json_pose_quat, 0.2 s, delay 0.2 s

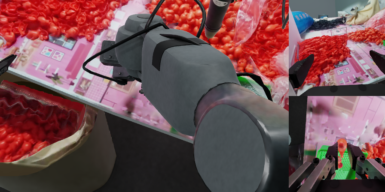R 506 -8 76, 24 -3 -97, 92 32 22, 20. L 420 320 179, 93 -27 -26, -27 -96 3, 100. Camera 155 -135 959, 33 15 -93, 41 -91 0
{"right": {"position": [0.506, -0.008, 0.076], "rotation": [0.107, 0.580, 0.805, 0.060], "gripper": 0.020}, "left": {"position": [0.420, 0.320, 0.179], "rotation": [0.093, 0.789, -0.101, 0.599], "gripper": 0.100}}

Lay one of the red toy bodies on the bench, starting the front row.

{"right": {"position": [0.487, 0.056, 0.077], "rotation": [0.087, 0.496, 0.862, 0.058], "gripper": 0.008}}
